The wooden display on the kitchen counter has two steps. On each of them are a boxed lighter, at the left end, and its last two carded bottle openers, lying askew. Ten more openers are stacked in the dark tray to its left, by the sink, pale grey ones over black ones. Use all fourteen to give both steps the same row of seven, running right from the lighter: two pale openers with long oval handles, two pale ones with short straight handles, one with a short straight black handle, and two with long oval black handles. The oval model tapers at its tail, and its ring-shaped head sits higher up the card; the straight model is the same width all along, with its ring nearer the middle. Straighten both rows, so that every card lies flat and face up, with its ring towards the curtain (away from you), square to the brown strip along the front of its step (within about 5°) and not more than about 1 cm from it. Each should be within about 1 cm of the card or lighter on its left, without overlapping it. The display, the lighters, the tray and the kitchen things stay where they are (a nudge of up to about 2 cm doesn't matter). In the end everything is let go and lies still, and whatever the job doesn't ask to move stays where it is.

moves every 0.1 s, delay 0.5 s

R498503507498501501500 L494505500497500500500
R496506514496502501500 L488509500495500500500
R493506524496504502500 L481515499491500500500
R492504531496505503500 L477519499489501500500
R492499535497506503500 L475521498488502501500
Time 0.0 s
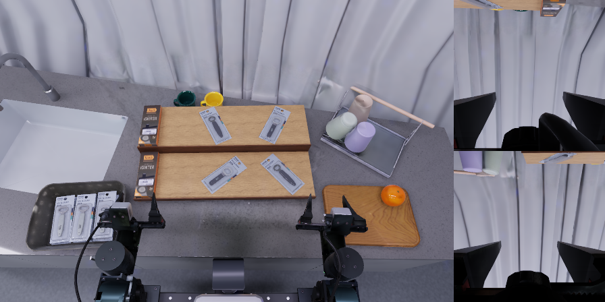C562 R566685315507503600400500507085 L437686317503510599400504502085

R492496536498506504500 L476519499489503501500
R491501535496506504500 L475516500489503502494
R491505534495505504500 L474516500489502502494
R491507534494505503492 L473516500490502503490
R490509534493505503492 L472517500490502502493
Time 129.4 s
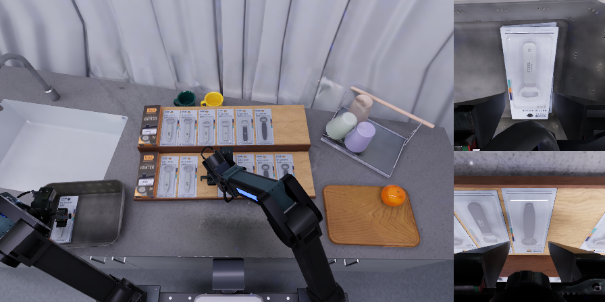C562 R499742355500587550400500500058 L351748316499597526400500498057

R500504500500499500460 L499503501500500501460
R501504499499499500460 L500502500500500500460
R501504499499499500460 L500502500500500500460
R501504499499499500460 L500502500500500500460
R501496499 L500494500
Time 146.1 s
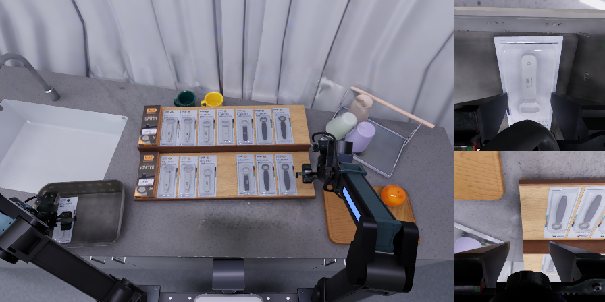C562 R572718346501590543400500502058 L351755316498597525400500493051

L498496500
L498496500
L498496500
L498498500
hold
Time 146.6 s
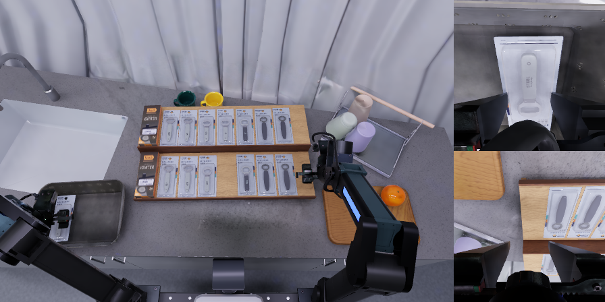C562 R572718346501590543400500502058 L351751316498597525400500493051

hold
hold
hold
L503493501
L506485502
L516480505
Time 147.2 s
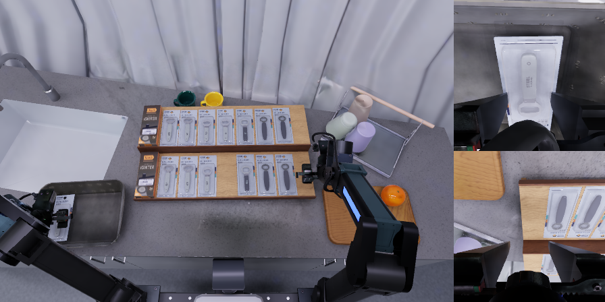C562 R572718346501590543400500502058 L350751316498597525400499493051

L527481508
L533482509
L532483510
L532483510
L532484509
L534487510500500499490
L534491510
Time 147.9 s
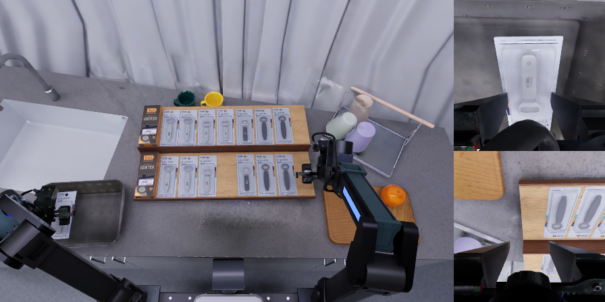C562 R572718346501590543400500502058 L359742318497597525400499493051

L535496510
L535499511
L535500512
L534499513
L534499513501499501490
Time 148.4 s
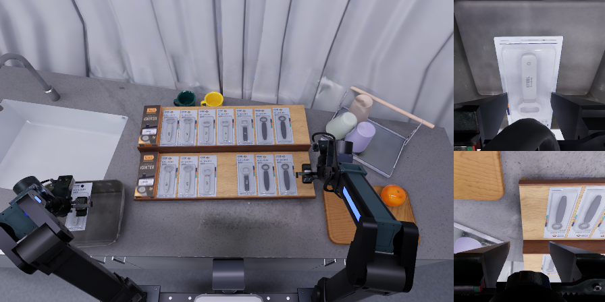C562 R572718346501590543400500502058 L375735322498597526400500495051

L534499513
L534500512
L534500512501499500490
L533500512
L533499512
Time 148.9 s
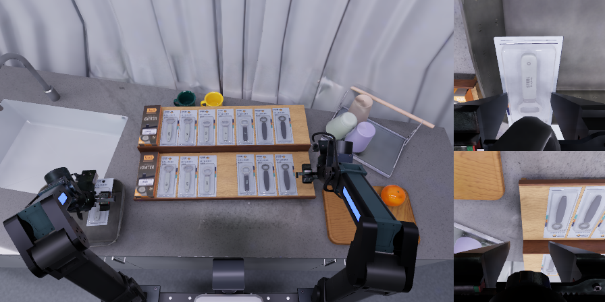C562 R572718346501590543400500502058 L393735327499597525400500496051

L534499512
L534499513
L534500513501499500490
L534500513
L534500513
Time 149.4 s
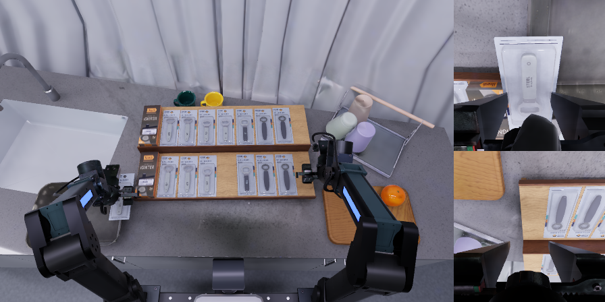C562 R572718346501590543400500502058 L411735331499597525400500497051

L534501512
L534502512
L534502513
L534502512500499501490
L533501512
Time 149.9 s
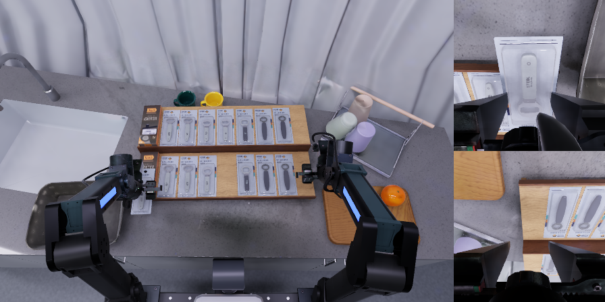C562 R572718346501590543400500502058 L428734336500597525400501498051

L533502511
L533502510
L533502510
L534502511
L533502511500499501490
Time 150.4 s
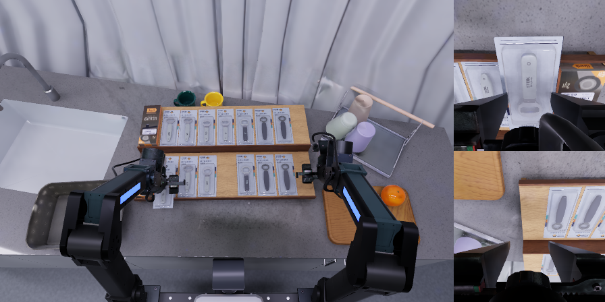C562 R572718346501590543400500502058 L446735341500597525400501499051

L533502510
L533502510
L533503510
L533503510
L533503510501499501490
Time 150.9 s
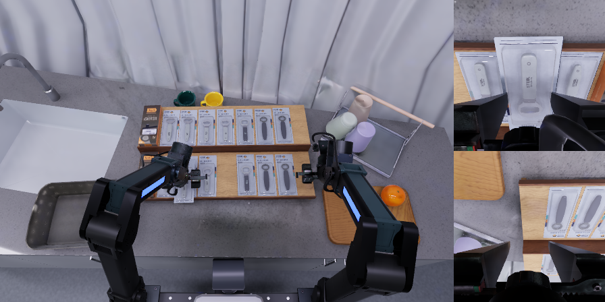C562 R572718346501590543400500502058 L463735346500597525400501499051

L533503510
L532503511
L530505510
L525508508
L517508505
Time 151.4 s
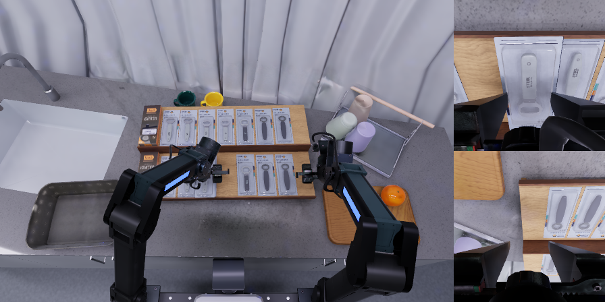C562 R572718346501590543400500502058 L479735350501597525400501500051

L507513503
L502516502
L500517502
L499514503
L499510503
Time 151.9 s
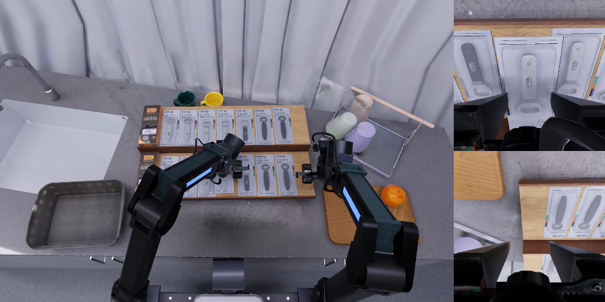C562 R572718346501590543400500502058 L496737354501597525400501500051

L499509503
L498510502
L498511502
L498509502
L498507502
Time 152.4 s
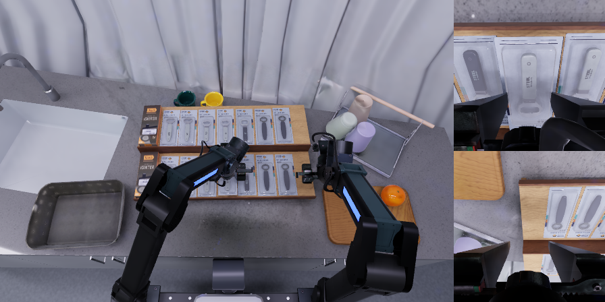C562 R572718346501590543400500502058 L497742354501597525400501500051

L498507502
L498506501
L498505501
L498504501
L498503502
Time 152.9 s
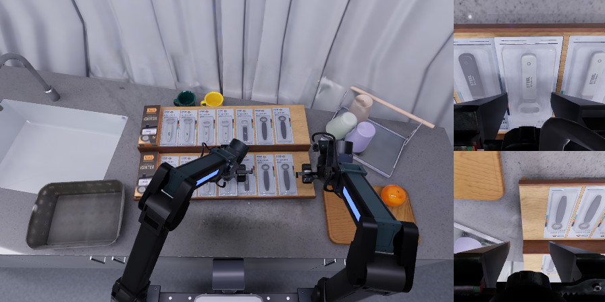C562 R572718346501590543400500502058 L497745354501597525400501500051

L498503502
L498503501
L498502501
L499501501
hold
hold
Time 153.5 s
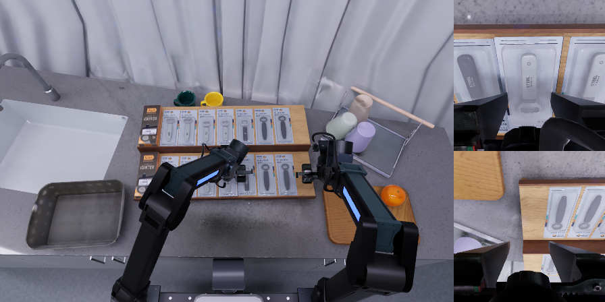C562 R572718346501590543400500502058 L497746354501597525400501500051

hold
hold
L500500500500501500514
L500500500500501500506
hold
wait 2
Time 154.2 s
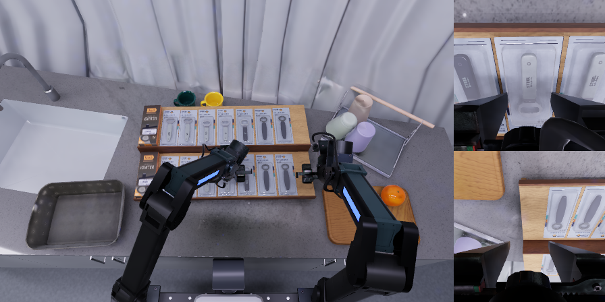C562 R572718346501590543400500502058 L497746355500597526400500499051

hold
hold
L500493500
L500485500
L498472498
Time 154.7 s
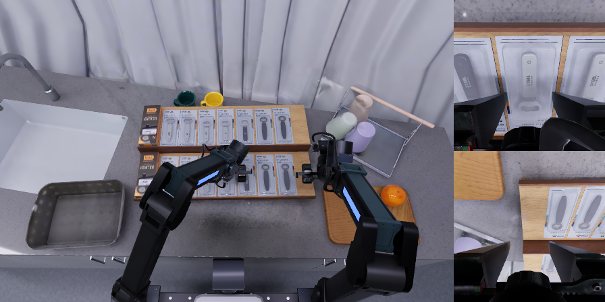C562 R572718346501590543400500502058 L497746355500597526400500499057

L497463498
L487471491502500500500
L477482484504500500500
L470491482505500501500
L470491485507500500500
L471490486508500500500
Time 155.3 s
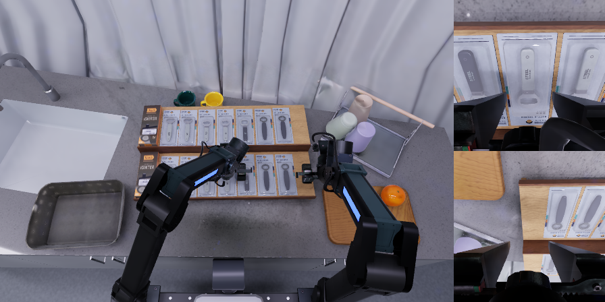C562 R572718346501590543400500502058 L496739354500597526400500500057

L472490486508501500500
L472490486508501500500
L472490486507501499500
L471490486507500499500
L472491486507500499500
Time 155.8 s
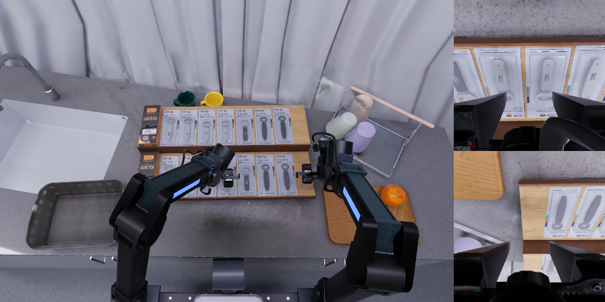C562 R572718346501590543400500502058 L484734345499595531400499500057

L473491485507501500500
L473490485507501500500
L472490485508501499500
L472491485508501499500
L473491485507502499500
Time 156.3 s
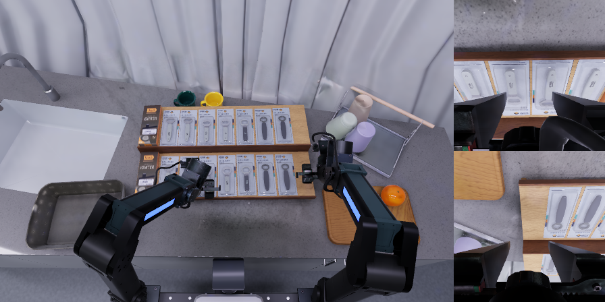C562 R572718346501590543400500502058 L467731336499592540400499500057

L476491486506502499500
L485492492505502499500
L488493493504502499500
L488494493505502499500
L488494493504501499500
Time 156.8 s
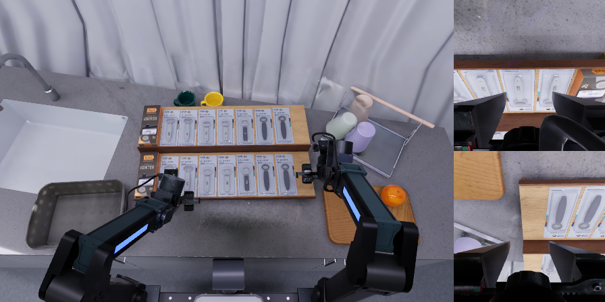C562 R572718346501590543400500502058 L452728327499588548400499500057

L492495496504501499500
L495495498503501499500
L496496497
L496495498503501499500
L495496497
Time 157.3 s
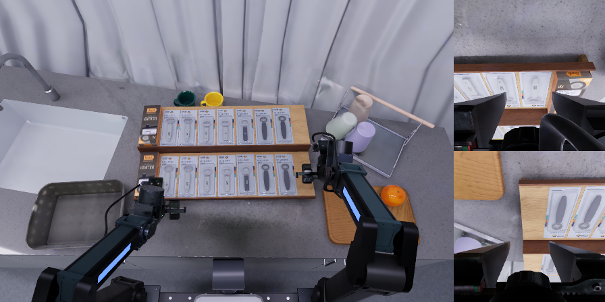C562 R572718346501590543400500502058 L444726322499585553400499500057

L495496497
L496496497
L499497499
L501497500
L502497501
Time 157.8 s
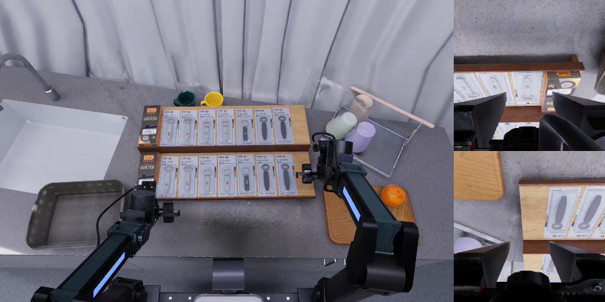C562 R572718346501590543400500502058 L440725320498583555400498500057

L502497501
L502498502
L502498502
L501498502
L501498501
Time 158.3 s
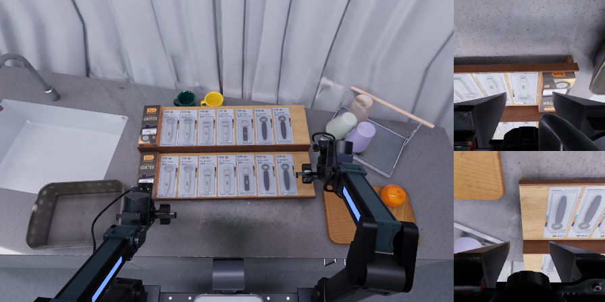C562 R572718346501590543400500502058 L439725319499583555400498500057

hold
hold
hold
hold
hold
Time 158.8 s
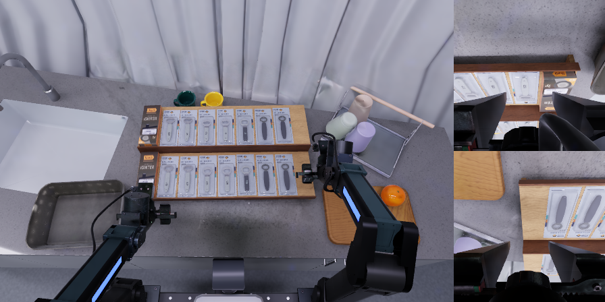C562 R572718346501590543400500502058 L439724319500583556400499501057

hold
hold
hold
hold
hold
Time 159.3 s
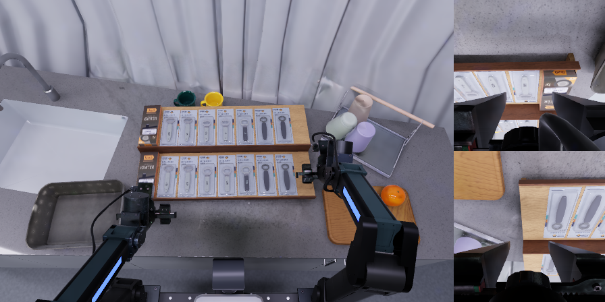C562 R572718346501590543400500502058 L439724319500583556400499501057

hold
hold
hold
hold
hold
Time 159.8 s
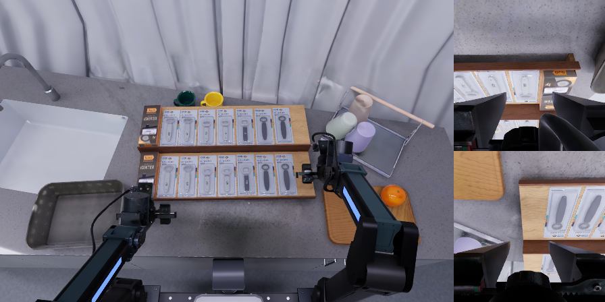C562 R572718346501590543400500502058 L439724319500583556400499501057

done
